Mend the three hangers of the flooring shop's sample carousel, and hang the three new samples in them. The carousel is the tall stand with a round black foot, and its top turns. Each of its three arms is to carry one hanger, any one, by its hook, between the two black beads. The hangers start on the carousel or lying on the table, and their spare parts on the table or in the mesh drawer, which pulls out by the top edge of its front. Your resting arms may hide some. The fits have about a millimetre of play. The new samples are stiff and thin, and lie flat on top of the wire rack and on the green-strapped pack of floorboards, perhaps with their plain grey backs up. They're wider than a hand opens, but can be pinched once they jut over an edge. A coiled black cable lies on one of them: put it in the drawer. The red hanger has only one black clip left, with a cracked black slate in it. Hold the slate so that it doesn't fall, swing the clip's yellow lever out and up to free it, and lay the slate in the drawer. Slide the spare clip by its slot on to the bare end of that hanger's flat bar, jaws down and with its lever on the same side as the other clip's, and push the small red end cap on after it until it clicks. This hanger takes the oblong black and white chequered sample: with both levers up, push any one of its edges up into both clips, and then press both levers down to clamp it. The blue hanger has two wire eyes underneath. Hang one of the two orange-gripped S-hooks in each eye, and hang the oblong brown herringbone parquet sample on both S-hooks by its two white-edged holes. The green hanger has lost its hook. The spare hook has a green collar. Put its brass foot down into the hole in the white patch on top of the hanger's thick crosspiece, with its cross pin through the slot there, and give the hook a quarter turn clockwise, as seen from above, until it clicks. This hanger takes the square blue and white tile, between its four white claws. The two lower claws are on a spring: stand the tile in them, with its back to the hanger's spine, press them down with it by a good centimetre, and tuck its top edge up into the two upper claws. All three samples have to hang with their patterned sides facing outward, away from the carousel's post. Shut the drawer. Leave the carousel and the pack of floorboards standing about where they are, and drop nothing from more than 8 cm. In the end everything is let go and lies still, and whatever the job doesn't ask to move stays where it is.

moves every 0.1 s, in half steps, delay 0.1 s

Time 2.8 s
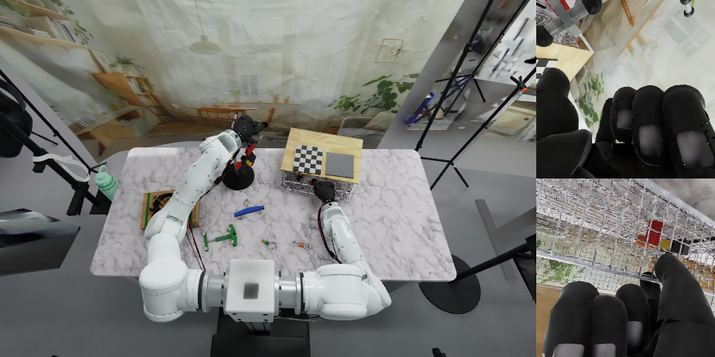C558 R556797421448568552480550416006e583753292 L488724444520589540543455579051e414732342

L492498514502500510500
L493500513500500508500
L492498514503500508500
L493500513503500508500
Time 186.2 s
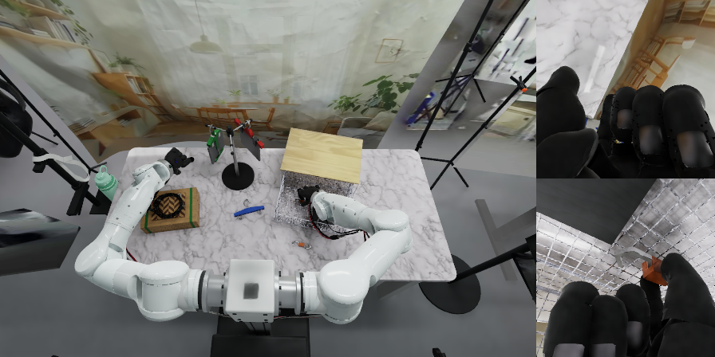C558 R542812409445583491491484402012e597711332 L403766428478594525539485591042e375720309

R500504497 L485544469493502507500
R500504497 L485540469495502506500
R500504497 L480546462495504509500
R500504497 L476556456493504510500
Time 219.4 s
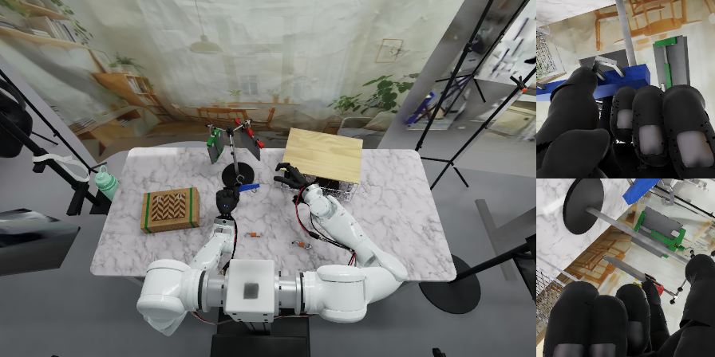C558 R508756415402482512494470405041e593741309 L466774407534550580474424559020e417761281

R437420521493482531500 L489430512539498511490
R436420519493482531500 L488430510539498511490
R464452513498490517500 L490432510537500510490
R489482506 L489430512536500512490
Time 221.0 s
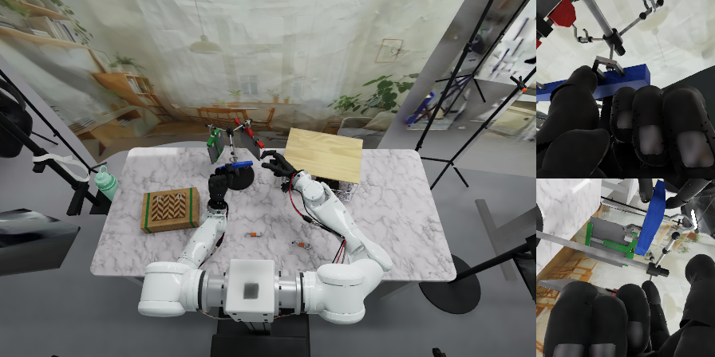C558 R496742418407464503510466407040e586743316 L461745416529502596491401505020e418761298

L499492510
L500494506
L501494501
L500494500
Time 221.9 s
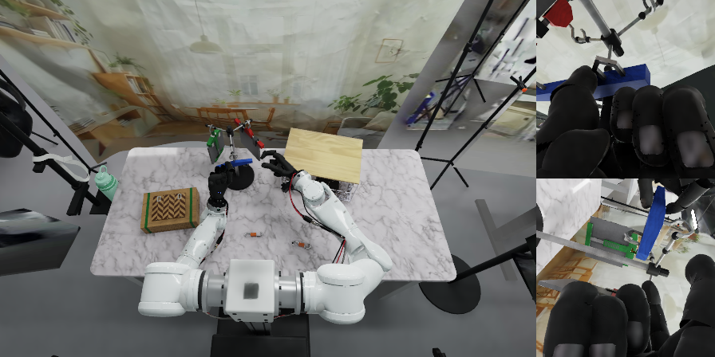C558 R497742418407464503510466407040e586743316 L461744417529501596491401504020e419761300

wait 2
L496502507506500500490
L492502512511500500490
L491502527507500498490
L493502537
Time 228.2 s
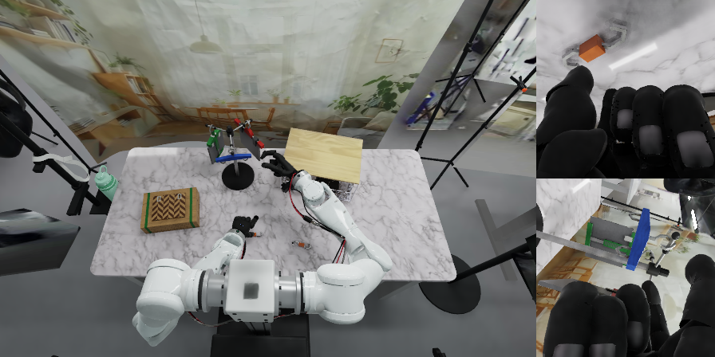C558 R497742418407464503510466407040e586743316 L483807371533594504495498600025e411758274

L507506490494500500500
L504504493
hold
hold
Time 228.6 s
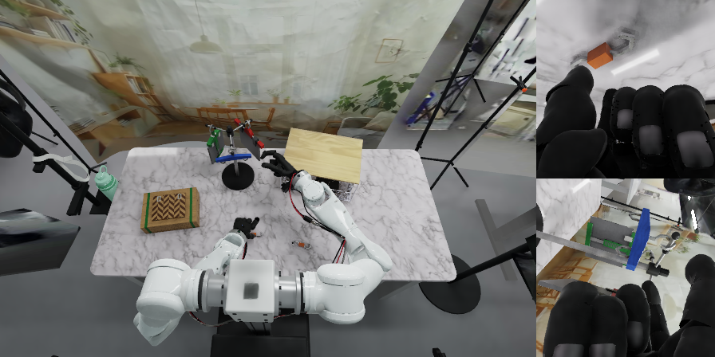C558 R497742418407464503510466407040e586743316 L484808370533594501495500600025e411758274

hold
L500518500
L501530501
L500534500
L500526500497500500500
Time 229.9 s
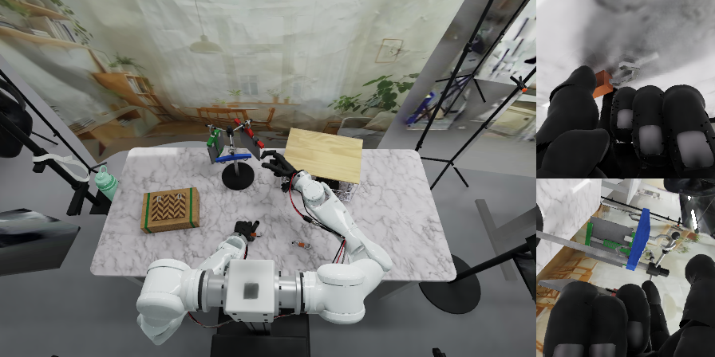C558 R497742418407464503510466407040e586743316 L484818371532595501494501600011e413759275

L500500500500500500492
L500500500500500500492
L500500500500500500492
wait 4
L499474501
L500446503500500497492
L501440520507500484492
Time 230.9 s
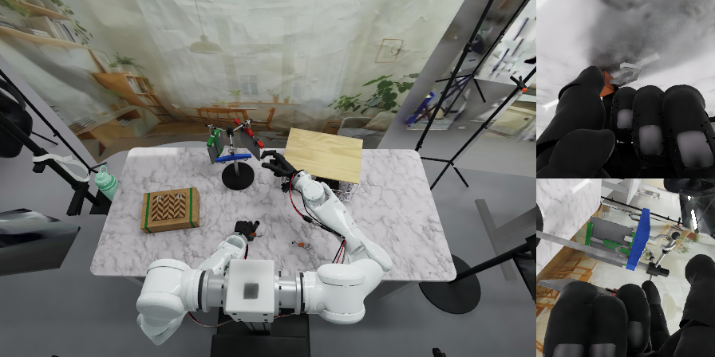C558 R497742418407464503510466407040e586743316 L484813371533594501494501600011e413759275

L501452528510500474492
L496464537512498470492
L496466543512498467492
L493470546512498467492
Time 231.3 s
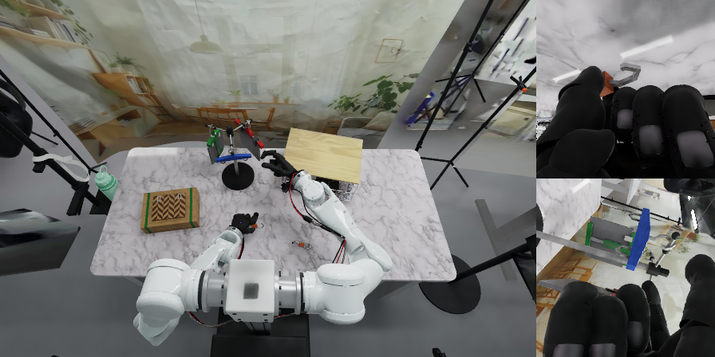C558 R497742418407464503510466407040e586743316 L485804378553584508494494600011e411758274

L493470548512498467492
L495466550512498467492
L495464553513498468492
L495464550513496468492
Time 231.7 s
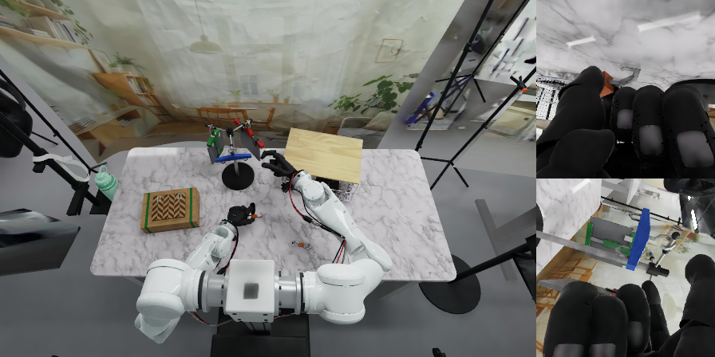C558 R497742418407464503510466407040e586743316 L485797387572568515491487599011e413759276

L495464550513496466492
L495464547513498466492
L493464548512498467492
L495464547512496467492
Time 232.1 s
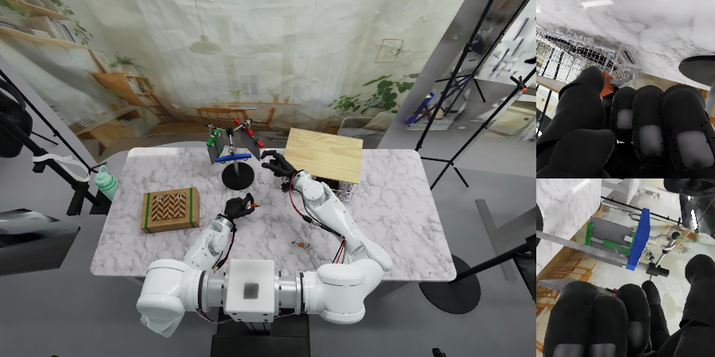C558 R497742418407464503510466407040e586743316 L485789396586546521486482597011e417761281

L493462546513496466492
L494462544512496464492
L493462546510496466492
L494460544513498466492
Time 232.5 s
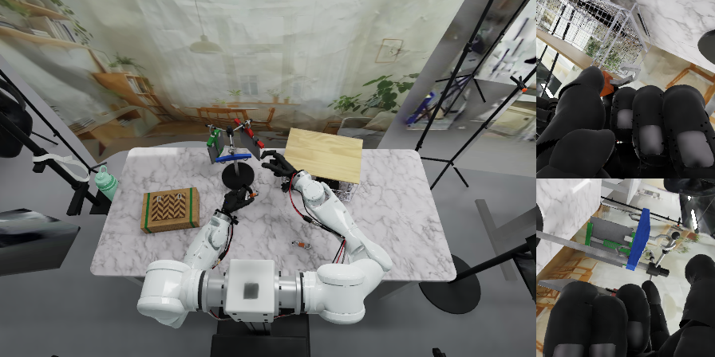C558 R497742418407464503510466407040e586743316 L484781405594521526479478595011e422762287

L493458543513498466492
L492458544510496466492
L492458544512496464492
L493458543512496464492
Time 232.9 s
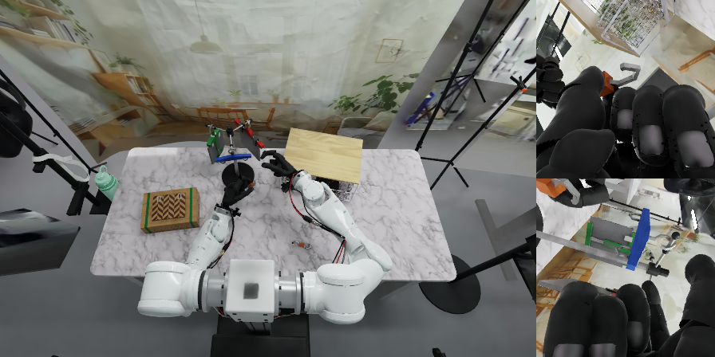C558 R497742418407464503510466407040e586743316 L482772413596494528471476593011e428763296

L494460544510496466492
L492460544510496469492
L489462544509496470492
L490476534505498483492
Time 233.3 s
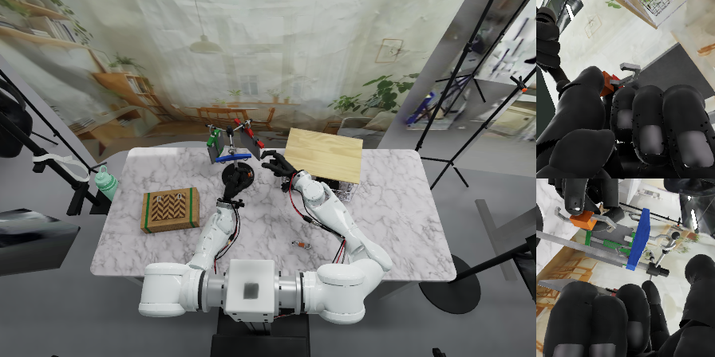C558 R497742418407464503510466407040e586743316 L480765421591470530463477590011e434762305

L494488524
L491492516
L493492513
L493492513
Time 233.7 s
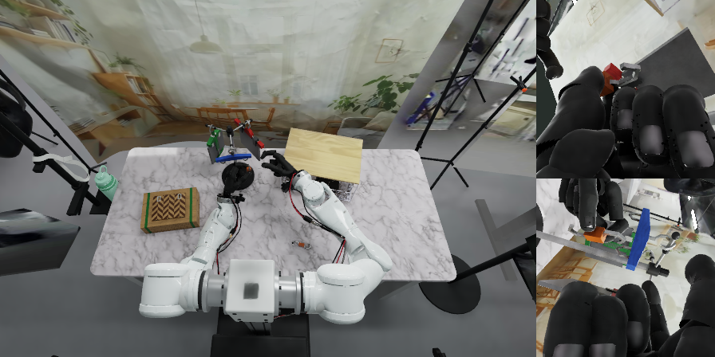C558 R497742418407464503510466407040e586743316 L480763425590468529463477590011e435760310

L492492514e486494515
L493496507e485496510
hold
hold
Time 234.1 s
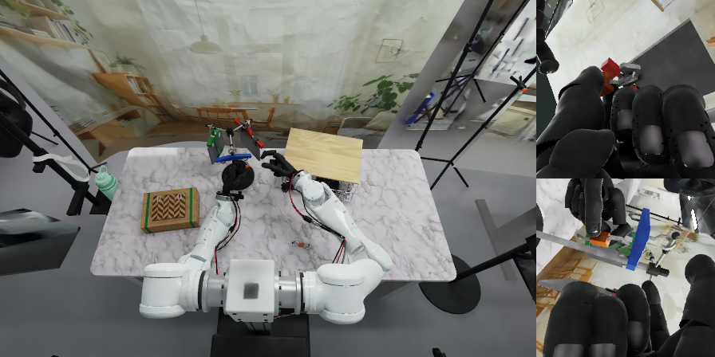C558 R497742418407464503510466407040e586743316 L479762426590468529463477590011e434759312

hold
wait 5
L497496509500498497492
L493492516
L492492520
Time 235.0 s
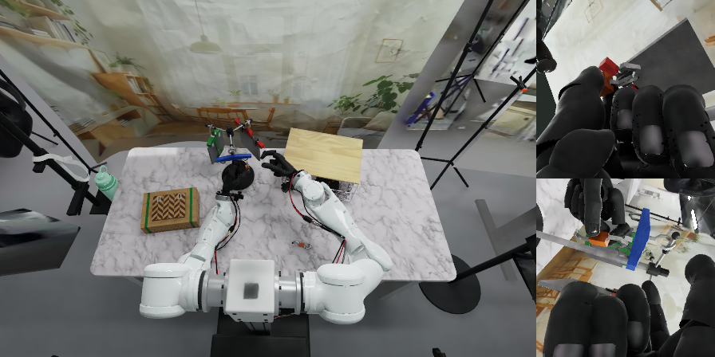C558 R497742418407464503510466407040e586743316 L478762428589467531461478590011e434759314

L492496520
L494500521
L495500520
L499500510491500495492
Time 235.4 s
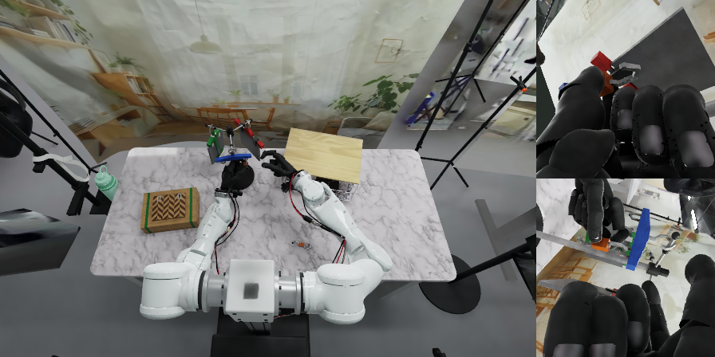C558 R497742418407464503510466407040e586743316 L476762432589467531461478590011e434758316

L503502500481500491492
L505506489478500491492e489518457
L504508487478500491492e487516458
L500508489486502495492
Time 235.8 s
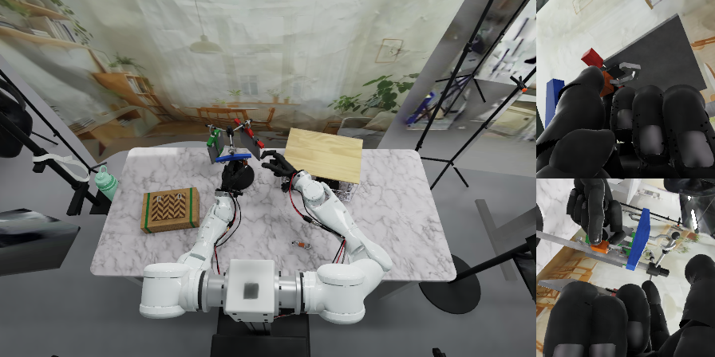C558 R497742418407464503510466407040e586743316 L476763432587467536460494591011e433759312

L493506490494502497492
L487508493497500497492
L487508496496500499492
L489508495
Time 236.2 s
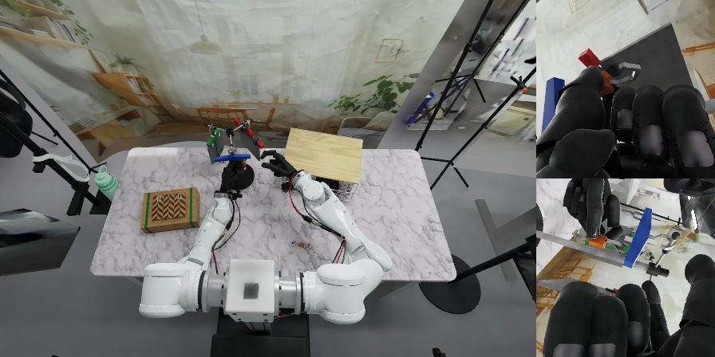C558 R497742418407464503510466407040e586743316 L474764431587466537460499592011e432760309

L486508495497500497492
L490506496
L497504497
hold
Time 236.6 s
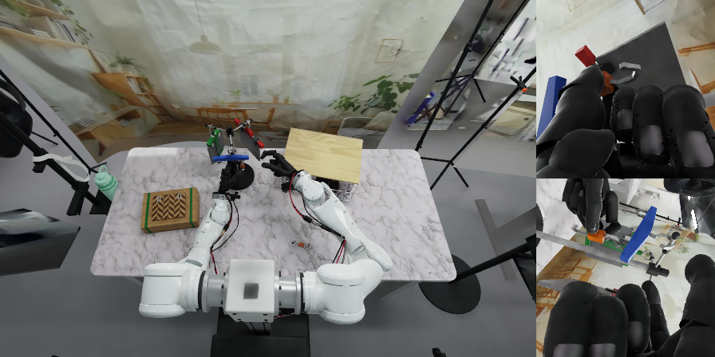C558 R497742418407464503510466407040e586743316 L472765430586466537460500592011e431761308

hold
hold
L501502499499500501518
L501502499499500501518
L501500499500500500512
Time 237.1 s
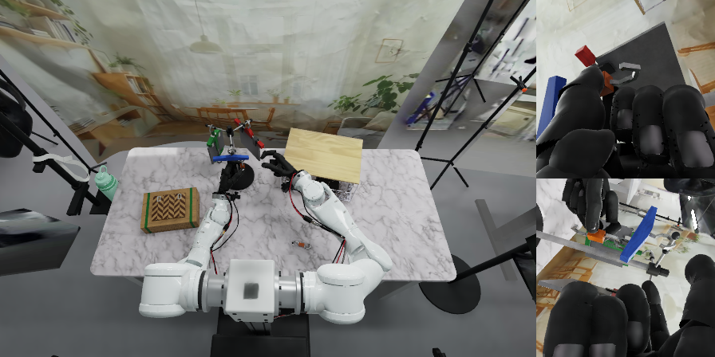C558 R497742418407464503510466407040e586743316 L472766430586466538460501592022e431761308

hold
hold
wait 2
L478500491
L457500482
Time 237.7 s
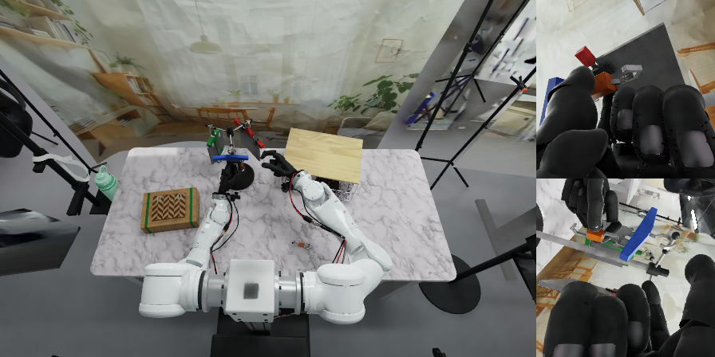C558 R497742418407464503510466407040e586743316 L472765430586466537460500592023e430761306

L456512459499500501505
L472522439499500501505
L485526442
L501528449496506510500
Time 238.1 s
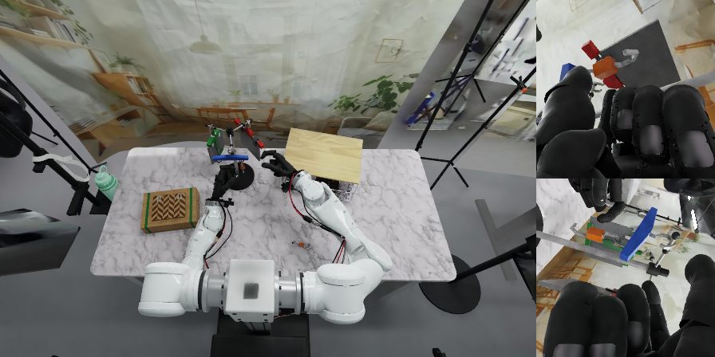C558 R497742418407464503510466407040e586743316 L465768420586467538460501592027e425762298

L517526450495510520500
L534530455492512529500
L547528464490514531500
L554524468490514534500
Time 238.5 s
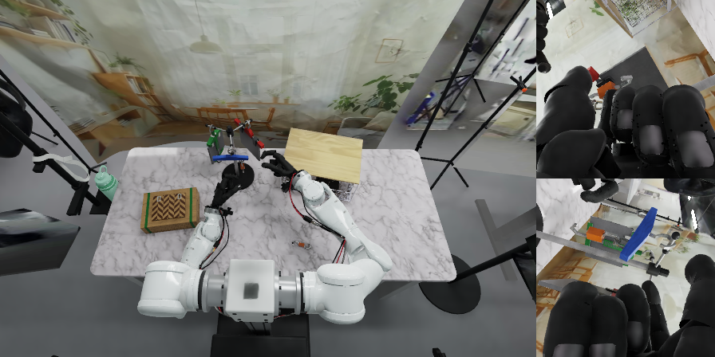C558 R497742418407464503510466407040e586743316 L471774412594485532467499595027e420762291

L557524468490516534500
L561526467491516533500
L560526468494514533500
L540516477495510520500
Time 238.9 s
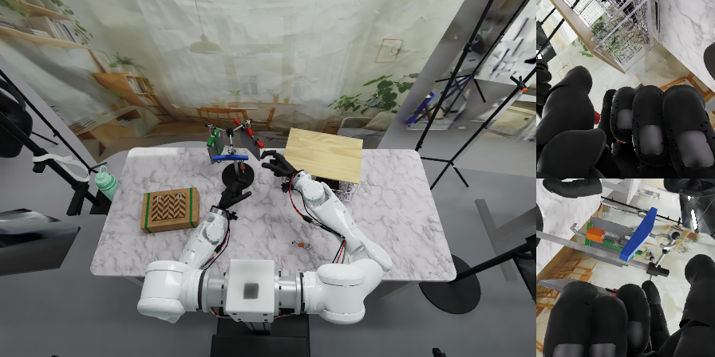C558 R497742418407464503510466407040e586743316 L483780406597511523477498597027e417761289

L540516477495508520500
L551524471494510530500
L543516474495510520500
L542514473496510519500
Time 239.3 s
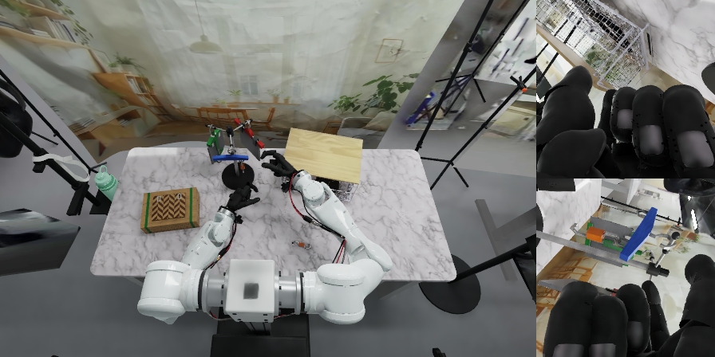C558 R497742418407464503510466407040e586743316 L491783402595527516483499599027e416761289

L550524470495512528500
L543514474498510520500
L542512476498508520500
L548524469495510528500
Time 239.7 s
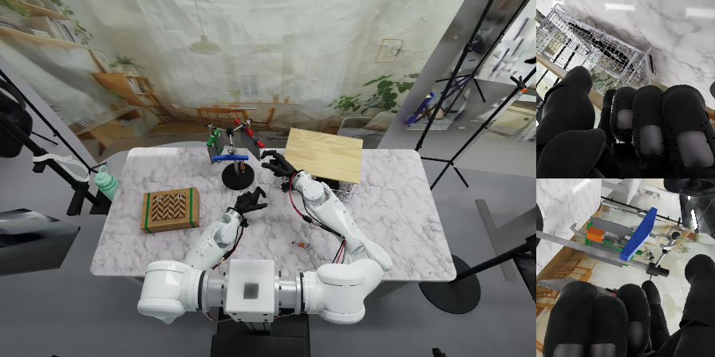C558 R497742418407464503510466407040e586743316 L499788397589544510489499599027e416761290

L546514472498510520500
L546512472498510520500
L550520464498512528500
L546510469499510521500
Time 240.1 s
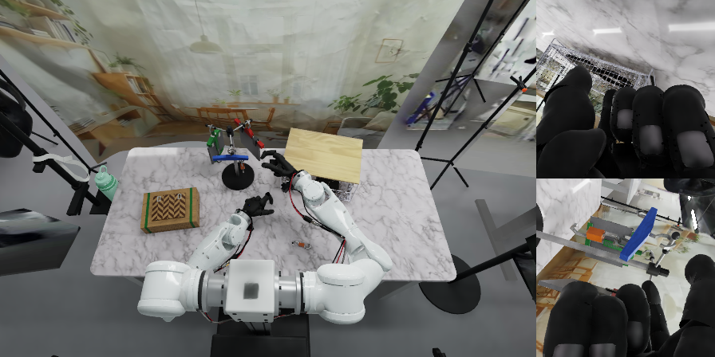C558 R497742418407464503510466407040e586743316 L508793390580560503497500600027e417761292

L544512467499510521500
L550520462499510527500
L546512466499510518500
L545512463501510520500
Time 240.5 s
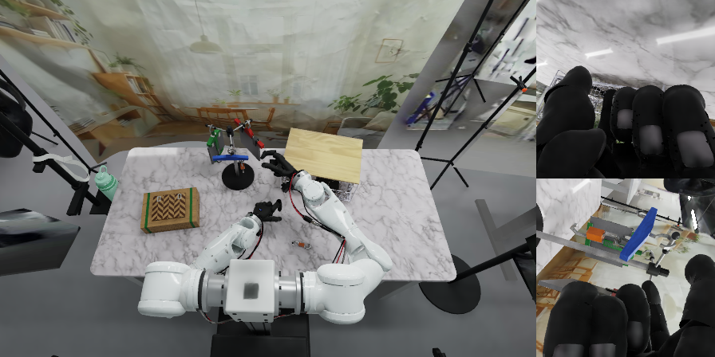C558 R497742418407464503510466407040e586743316 L516796384569572498503501600027e420762295

L545520457501510528500
L545512460501510520500
L543512463501510520500
L544520456502512527500
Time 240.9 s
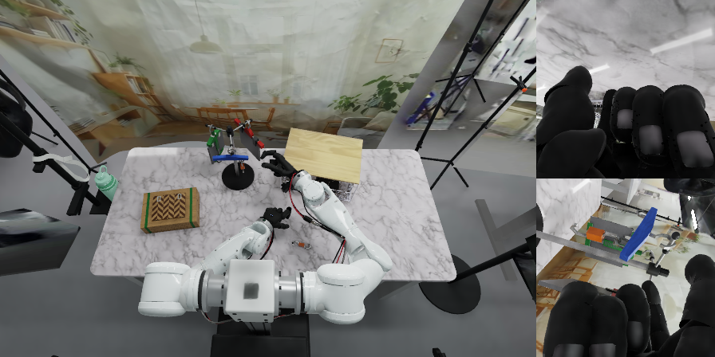C558 R497742418407464503510466407040e586743316 L523800377555583495508501600027e424762298

L541514459502510521500
L538514459502510521500
L537518458502510524500
L540516458503510520500
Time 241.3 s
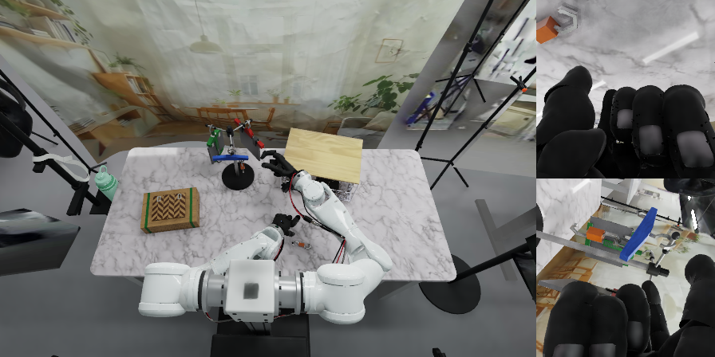C558 R497742418407464503510466407040e586743316 L530804368539592493515501599027e429762301

L523508475502506510500
L516508480502504510500
L515508481503504511500
L520508475502506510500
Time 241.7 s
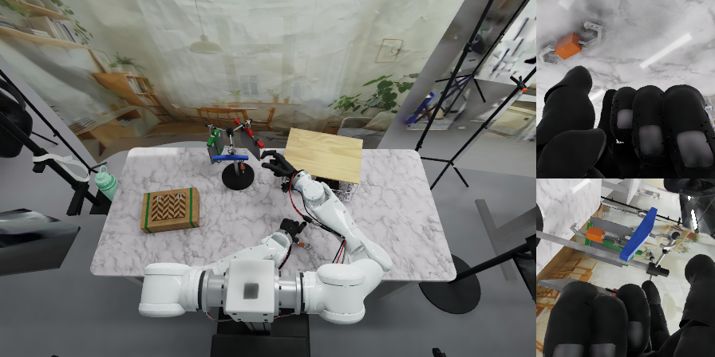C558 R497742418407464503510466407040e586743316 L535806363531595494518500598027e433762303

L515508481502504510500
L511506485502504507500
L509504487500504506500
L509506487502502507500
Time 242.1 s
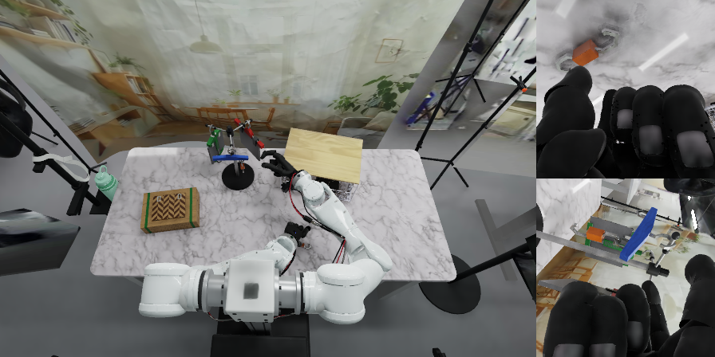C558 R497742418407464503510466407040e586743316 L536807360526596494521501598027e436762304

L512504487502502507500
L511506485500504506500
L505502494
hold
